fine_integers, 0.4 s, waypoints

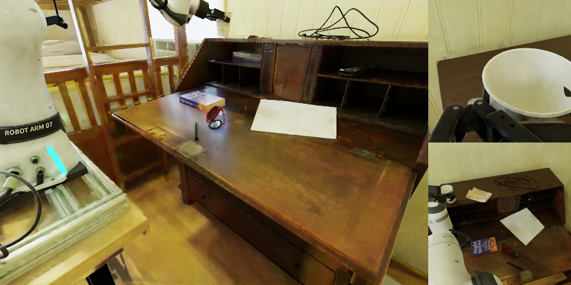R 903 174 320, 85 -37 -38, -39 -92 1, 79. Camera -37 -623 299, 63 61 -49, 68 -73 -3
90293,17357,32050,23814,-4792,15965,7893

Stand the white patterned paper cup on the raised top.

90000,18352,30751,23973,-4792,16138,7940
